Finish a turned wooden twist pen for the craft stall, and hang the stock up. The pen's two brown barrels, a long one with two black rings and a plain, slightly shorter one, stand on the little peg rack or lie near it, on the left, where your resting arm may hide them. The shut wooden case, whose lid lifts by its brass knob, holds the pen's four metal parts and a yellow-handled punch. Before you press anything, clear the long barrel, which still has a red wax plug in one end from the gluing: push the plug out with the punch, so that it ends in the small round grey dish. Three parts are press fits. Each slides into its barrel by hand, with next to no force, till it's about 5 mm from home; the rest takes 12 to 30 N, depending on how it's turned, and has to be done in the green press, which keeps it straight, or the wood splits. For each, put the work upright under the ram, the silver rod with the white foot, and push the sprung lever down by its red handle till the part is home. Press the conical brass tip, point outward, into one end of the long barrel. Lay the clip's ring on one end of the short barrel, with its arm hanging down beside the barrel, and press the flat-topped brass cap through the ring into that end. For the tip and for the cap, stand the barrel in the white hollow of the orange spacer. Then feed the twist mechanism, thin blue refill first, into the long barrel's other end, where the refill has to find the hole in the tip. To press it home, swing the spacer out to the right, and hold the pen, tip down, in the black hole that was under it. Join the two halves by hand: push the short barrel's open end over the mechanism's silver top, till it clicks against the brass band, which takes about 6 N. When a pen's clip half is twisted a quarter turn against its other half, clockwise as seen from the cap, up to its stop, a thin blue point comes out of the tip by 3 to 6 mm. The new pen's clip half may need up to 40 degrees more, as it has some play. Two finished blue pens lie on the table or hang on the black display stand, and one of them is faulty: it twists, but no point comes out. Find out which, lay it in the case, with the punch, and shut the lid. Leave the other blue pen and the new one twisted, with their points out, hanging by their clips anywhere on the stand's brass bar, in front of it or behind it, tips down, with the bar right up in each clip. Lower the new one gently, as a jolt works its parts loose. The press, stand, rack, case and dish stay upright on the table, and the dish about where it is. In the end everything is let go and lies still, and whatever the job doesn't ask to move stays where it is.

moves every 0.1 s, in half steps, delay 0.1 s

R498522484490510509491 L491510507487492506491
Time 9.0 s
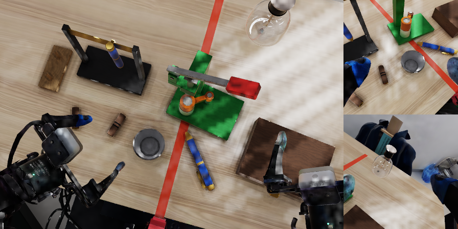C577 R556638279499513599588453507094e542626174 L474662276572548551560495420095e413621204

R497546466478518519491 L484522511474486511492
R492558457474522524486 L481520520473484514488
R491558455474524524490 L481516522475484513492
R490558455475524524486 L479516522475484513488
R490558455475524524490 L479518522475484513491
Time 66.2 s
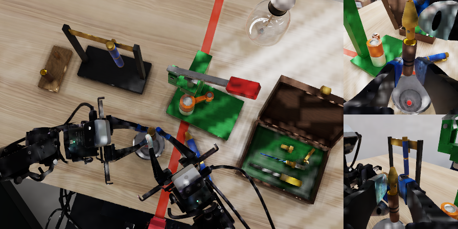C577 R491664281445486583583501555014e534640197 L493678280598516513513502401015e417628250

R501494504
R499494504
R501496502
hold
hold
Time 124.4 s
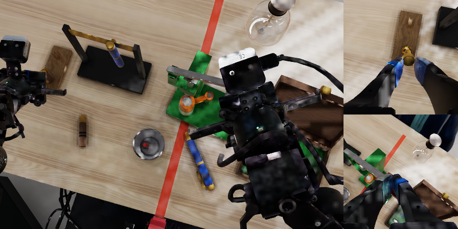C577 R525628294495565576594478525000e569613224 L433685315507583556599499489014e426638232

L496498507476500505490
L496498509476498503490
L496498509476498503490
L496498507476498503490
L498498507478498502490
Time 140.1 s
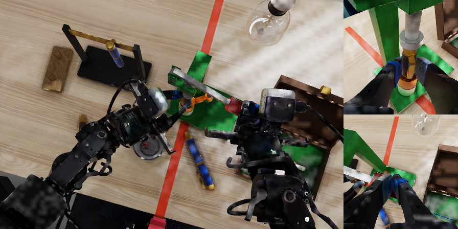C577 R534658292496562578598519490000e558629202 L511679300583529548550500413015e438642236

R486532494493504510500
R487528489492502508500
R484534486488500510500
R481540485487500512500
R479544485487502512500e468520490
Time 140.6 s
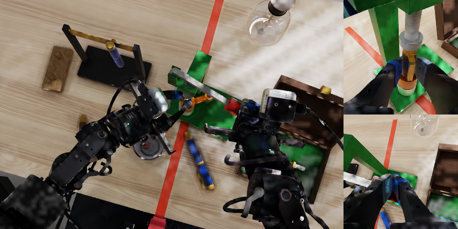C577 R534658294498560580597521487000e555632201 L511679300583529548550500413015e438642236

R476546482485500513500e466520489
R475546478483498513500
R475544476482494509500
R474544474482494509500
R474544474482494509500
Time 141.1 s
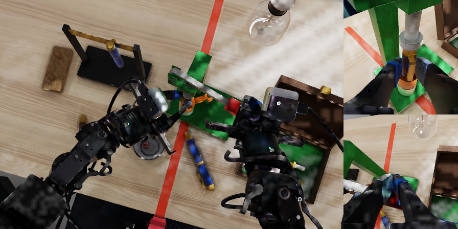C577 R534659295499558582596524485000e551634200 L511679300583529548550500413015e438642236

R474542474482494509500
R473542472481494507500
R473542472481494507500
R473544472482494509500
R473542472482494509500
R473544472480494510500
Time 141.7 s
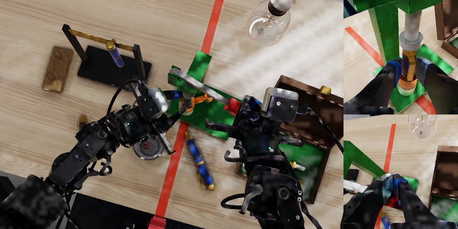C577 R534659295499557582596524484000e552634200 L511679300583529548550500413015e438642236

R481514470481484497500
R489486468481476485500
R488462472487470477500
R493438490497472474500
R494424502503474472500e526482526
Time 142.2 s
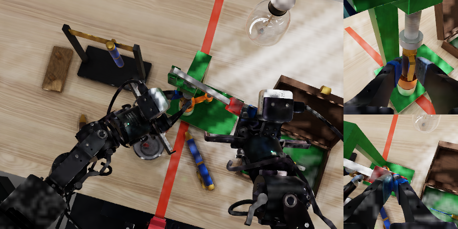C577 R533654290495566575600509498000e557630202 L511679300583529548550501413015e438642236

R489422505505474474500e520486534
R480422510505474474500
R479422514506476471500
R469422517507474473500 L504500491500492500490
R464424519507474473500 L509502481500484500490
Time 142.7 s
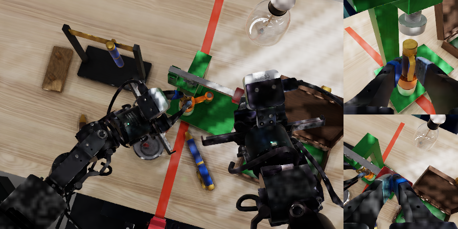C577 R530637292495567574597486519000e562626212 L511679300582529549551501414015e439642234

R471446516506484484500 L509502481499488498490
R479460512505492495500 L515500473497488497490
R486468508e514474534 L516500475499482496490
R503460497502494508519e531460506 L524502466498480494490
R528452488503490510519 L530500467498480494490
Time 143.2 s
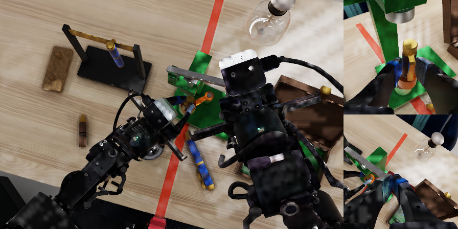C577 R525628293492566575594481527002e564622221 L512679298573528562564503423015e441643229

R556460476504488507516 L533500468496482495490
R561474466502484508500 L536500471496486495490e520500488
R558490463498488507500 L532502474496490495490e513500501
R552518463499488496500e524440406 L531504479499492498490
R545546460499484488500e517430404 L524502489499488498490
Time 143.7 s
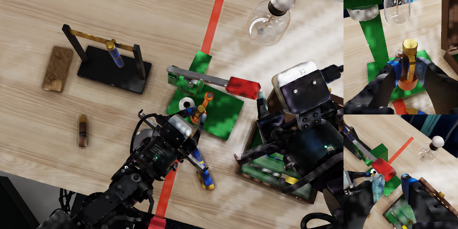C577 R534621287476563574591487540020e572612206 L517679293563526573575502434015e447643224

R542566451494484485500 L526502491497486497490
R542570449492484486500 L525502493498486499490
R539572446494480485500 L524502495499484498490e523502514
R542576441494478485500 L524500497499484496490e520502519
R543578440493480490500 L518500499
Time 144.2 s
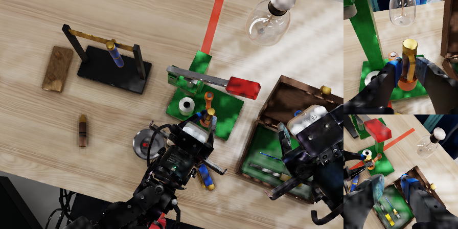C577 R544634276472566569578473557020e571603188 L523679292552525582584502446015e453643223

R541570447494486493500 L508500500
R537558454498486492500e477498463
R535556455500484492500e493470469
R536560450495482489500 Le488502518
R537562448492482488500 Le486502518
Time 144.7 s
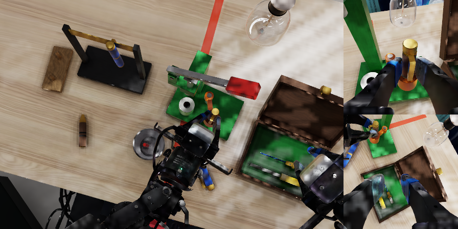C577 R552646267467568565566467567020e565605179 L523679292551525582585501447015e454643225

R537560452495482489500
R537560454497482488500
R537560454497484488500e517466510
R535564469492484492500e539450541
R533574476485482492500
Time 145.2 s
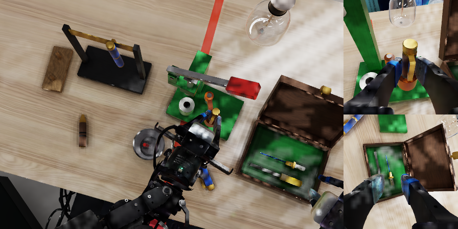C577 R561662256464573558550462578020e568599180 L524679292552525582585500447015e453643227

R535572484485482492500
R532564512482486495500e511552547 Le491500513
R532558539482488497500 Le491500513
R529564565482490501500
R519570576479490506500
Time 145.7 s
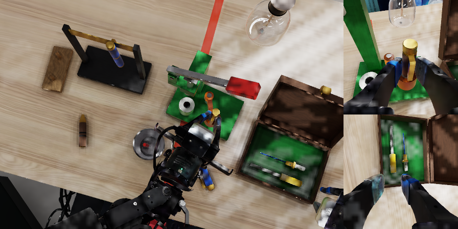C577 R567675253462581544540471587020e573599190 L524679292552525582584500447015e452643228

R515568583479490506500
R513562584478488502500e505548636
R516552579479488500500e502534634
R518538572485488498500
R518526557490490494500
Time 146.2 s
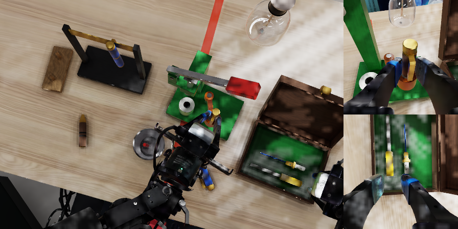C577 R569689261456585530537487592020e572611204 L524679292552525582584500446015e452643228

R510514543499496496500
R500512521
R497516505
R495516504e497502518
R495516504498498501500e497502518
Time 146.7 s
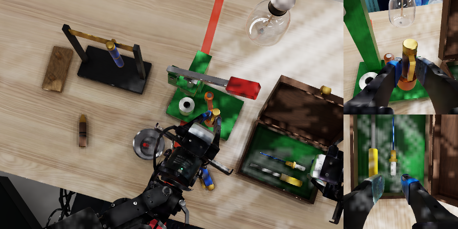C577 R571692266457586529536487592020e571614214 L524679292552525582584500446015e452643229

R497514505
R496506507
R495502505
R497500505
R497500503
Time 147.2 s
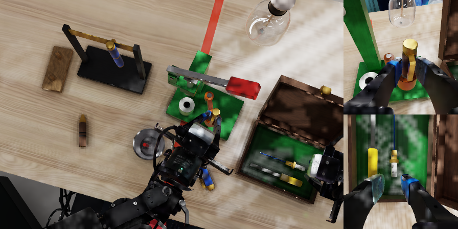C577 R570694266457586527536488593020e570615217 L524679292552525582584500446015e452643229

R497500503
R497500503
R495518504500502500500 L498500501500500500521
R491536507500504500500 L498500501500500500521
R489542505 L498500501500500500517
R492540502
R496524501 L492498486
R500508500 L482494472
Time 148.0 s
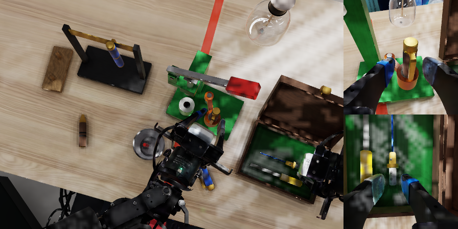C577 R569702267457586528537488592021e566620222 L523679292552525582584500446035e450643228

R501500502500500500479 L477494461
R501500502500500500479 L472496460
R501500502500500500491 L453490474500506508500
R500500500500500500492 L434486487501510512500
R500500500500500500492 L443488497503508510500
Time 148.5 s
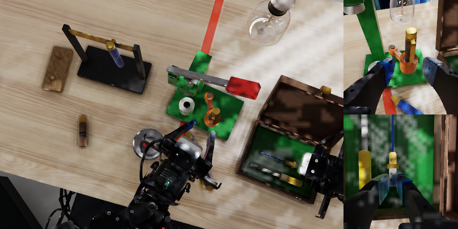C577 R569702267458586528537488592008e565620223 L516676286553526581583502445035e443643224

R500500500500500500492 L466498497505516517500
L481502497509524524500e466490503
L481502499512528528500e463490510
L478502504512524528500
L480504502512526530500
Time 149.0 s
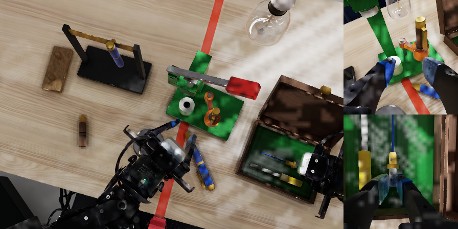C577 R569702267458586528537488592008e565620223 L509676285561532572570520432035e431640226

L482500503512528528500
L482500503512528528500
L482500503512528528500
L484500502512530528500
L483498505514530527500
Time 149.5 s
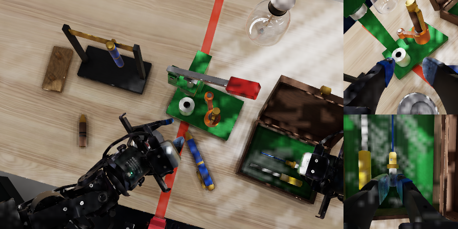C577 R569702267458586528537488592008e565620223 L505678284568543560544541420035e423636234

L481498505514528529500
L483500505514528529500
L485498504512528528500
L483498505512528528500
L483498505514528527500
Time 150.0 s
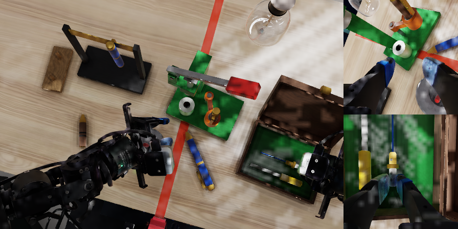C577 R569702267458586528537488592008e565620223 L501679284569556545508557418035e417631242

L483500505514528527500
L483500505512528528500
L483498505514528527500
L483498507514526527500
L483498505512526528500
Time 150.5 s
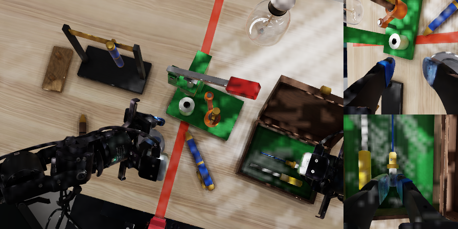C577 R569702267458586528537488592008e565620223 L497680283565567536477562425035e415627247

L483498505512528528500
L481498505514528527500
L479500506514528527500
L476500505512528528500
L472500506511528526500
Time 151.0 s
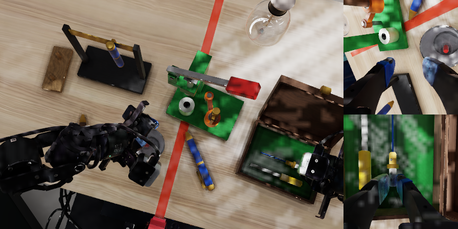C577 R569702267458586528537488592008e565620223 L491681283552581527442557443035e414623253

L471500506513528525500
L462504506514528527500
L457506504512528528500e489470522
L441508504512528528500e482464516
L429508507512528528500
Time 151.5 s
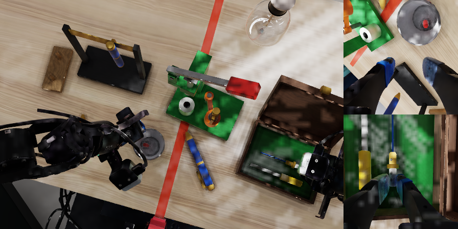C577 R569702267458586528537488592008e565620223 L481683283539589524418546466035e412618257

L448506508507514519500
L450508506506512515500
L441510504506516515500
L422514503507516519500
L447508504506510513500e481490478
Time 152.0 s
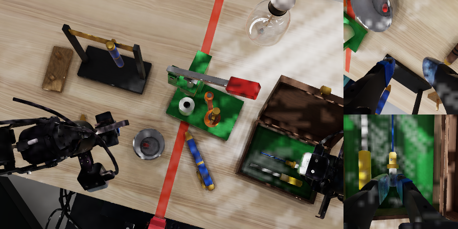C577 R569702267458586528537488592008e565620223 L468686284530592525408535481035e408612257

L449510504503508512500e483494476
L449516498503510512500
L442520493502510514500
L453514496503508512500
L462510498502506508500
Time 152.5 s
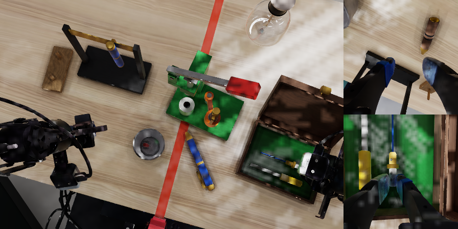C577 R569702267458586528537488592008e565620223 L456688285523594527404526491035e404608253

L477506498500504506500e494502485
L487512499e498512486
L498518499
L502522491
L503518495
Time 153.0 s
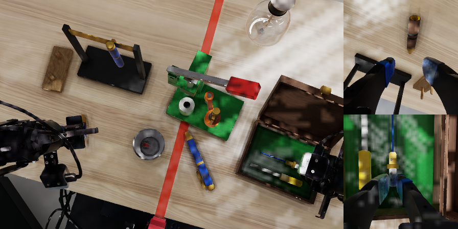C577 R569702267458586528537488592008e565620223 L451691285520594527403522494035e403609251

L501516498
L502516499
L503514497
L503508497
L503504497
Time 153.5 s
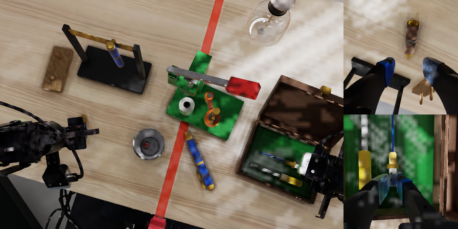C577 R569702267458586528537488592008e565620223 L451694285520594527403522493035e404610251

L503502497
L503502497
L503502497
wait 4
L500514500502504499500
L499524498
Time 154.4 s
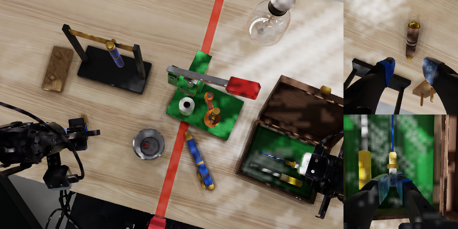C577 R569702267458586528537488592008e565620223 L452695285520594527403523494035e404611251

L499522496
L501518498
L500516500
L499518498501500498500
L500512500
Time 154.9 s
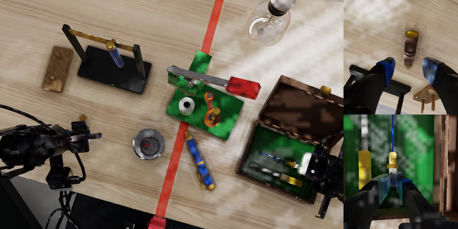C577 R569702267458586528537488592008e565620223 L452699285521594528403523496035e406614251

L498512499
L500512500
L500516500
L500510500
L500504500
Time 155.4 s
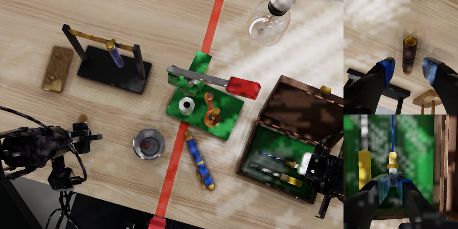C577 R569702267458586528537488592008e565620223 L452702285522594528403524496035e407615251

hold
L500502500501500502465
L498502501501500502465
L500500500498500501478
L498500501498500501485
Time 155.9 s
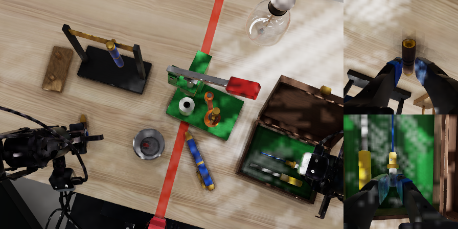C577 R569702267458586528537488592008e565620223 L452703285522593528403524496015e407616251

L498500501500500500485
L498500501500500500485
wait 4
R500480500 L498482501
R502458499 L498462501
R502442499 L503448503501498498490
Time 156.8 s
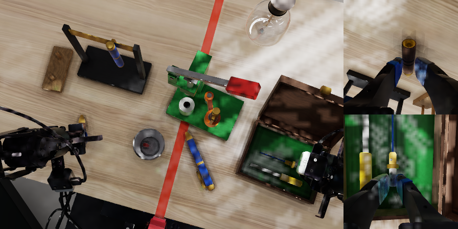C577 R568699268457586528536488592008e567617220 L451701283521594526403523496015e406614251

R501440496500504500492 L508442508503494495490
R469454492493508504492 L512456507503488489490
R442468487487512506492 L518470503503484482490
R429478476483508505492 L516482498503482481490
R453482488491504505492 L511490495501490487490
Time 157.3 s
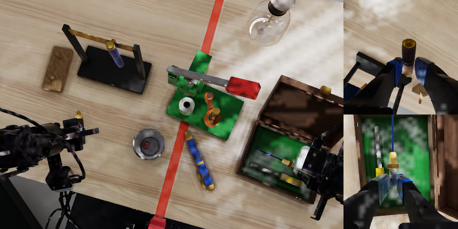C577 R561690266458587526544495590008e573609213 L454692284526592530406531487015e403610250

R457484489491506505492 L512492497501490489490
R449484487487512504492 L516488498501486483490
R426480488486512508492 L522486496500482479490
R451488489491508505492 L512492497501488487490
R452486491493508504492e498508484 L512492497501490487490
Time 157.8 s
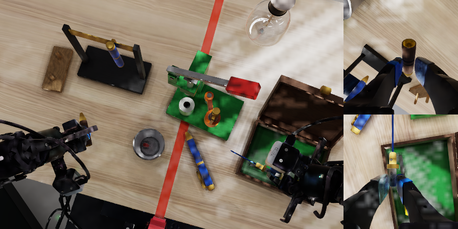C577 R547686264456588519551506586008e575607210 L457690283534588533413542476015e402609248

R445484488489514505492e496510485 L516488498502486485490
R423480484486514510492 L520486497501482481490
R451490487489508505492 L513490496501488487490
R448488492491508507492 L512492497501488487490
R439486490487512506492 L516488498501484483490
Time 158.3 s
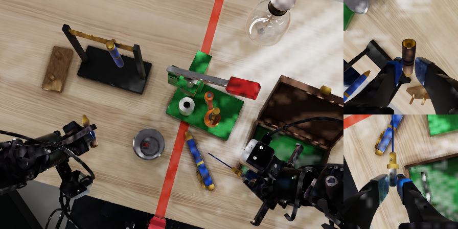C577 R535684261455588515559516579008e574609209 L460689282539584537422552466015e402609247

R419480485486512508492 L519486495501482481490
R445486490491506507492 L515490494501490487490
R447488488490506507492e489524497 L515492496501490487490
R440488486485512506492e485530500 L518488497501484483490
R417480486487514512492 L524486495500482479490
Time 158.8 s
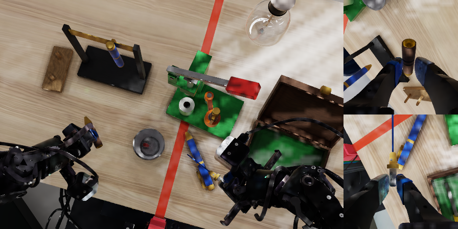C577 R522681258454588510566526571008e572612210 L462687282544579543433561457015e401610245

R445486488491508507492 L517490495500490485490
R447486490491508507492 L515490496500488485490
R439486488485512506492 L518488497501484483490
R418480483484512511492 L523488494500482479490
R445486488491506507492 L519492495498488486490
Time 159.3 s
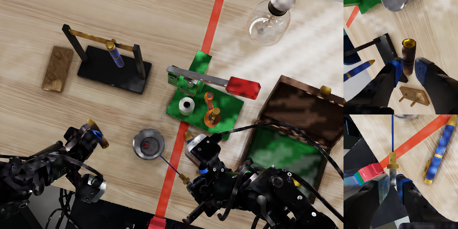C577 R507677256451587507572536559008e569618212 L465685281548573549448569450015e401611244

R449488489491506507492 L517490495499488488490
R452490491489510505492e473532508 L516488500502486485490
R445488490490508507492e469534509 L518488497501488483490
R455490494491506507492 L513492496499490488490
R463490496493504504492 L510492499499490490490e502510485
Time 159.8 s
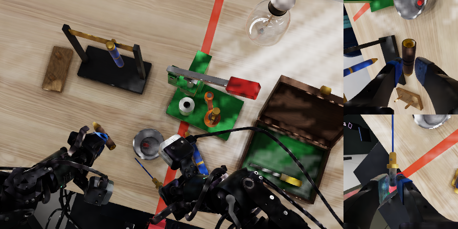C577 R495675254447585503574544551008e563625215 L468684280551568554461573445015e402613242

R479494498 L509492502502494493490e502510485
R485498504 L508496498
R488502510 L505496496
R489504511 L504494501
R491504513 L505494503
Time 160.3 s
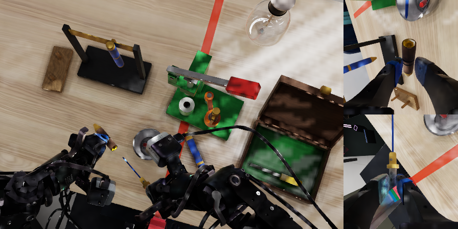C577 R490674254446584502574547549008e560627217 L469684279550567555465574443015e402614240

R491504513500502500492 L505494505
R491504513 L505496503
R494504508 L502496501
R499502504
hold
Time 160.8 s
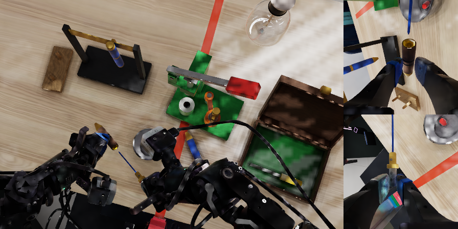C577 R488675257446584502574547549008e558629220 L470683280551566556465575443015e402614240

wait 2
R498500507497500497492
R493500510495500495492
R487498514
R487500514498500499492
R487504514
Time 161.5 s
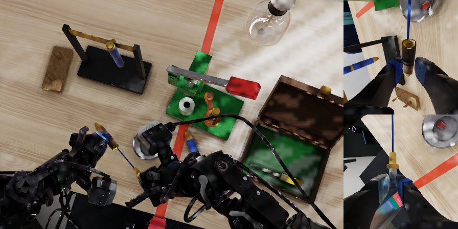C577 R487675259448585501575546548008e556629223 L470683280551566556466575443015e402614240

R484506517
R485508519
R484506517
R485506514
R490502509
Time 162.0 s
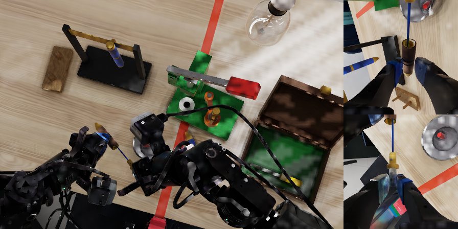C577 R483677263448586500576546547008e552631226 L470683280551566556466575443015e402614240

R492502508e484510502
R493504510e484510502
R487502512
R488504510
R490502509
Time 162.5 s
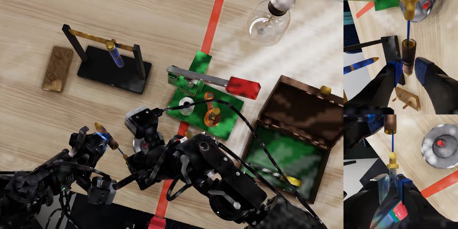C577 R481678265449586500576546547008e549632228 L470683280551566556466575443015e402614240

R495502505
hold
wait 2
R499498502
R497498503501498504492
R492500508
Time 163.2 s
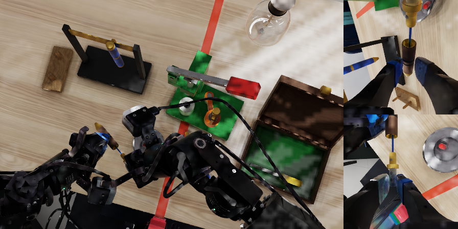C577 R480678266448585499575546548008e548633229 L470683280551566556466575443015e402614240

R491504513
R491502511
R492502508
R490502509
R492502508502498499492
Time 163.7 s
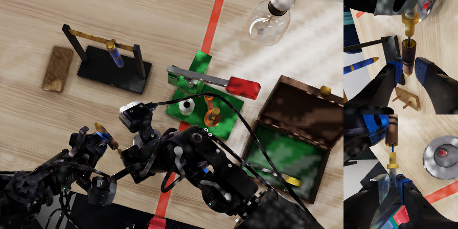C577 R479679268447585499575546548008e546633230 L470683280551566556466575443015e402614240

R492502508
R491504511
R490504509
R490502509
R491504511
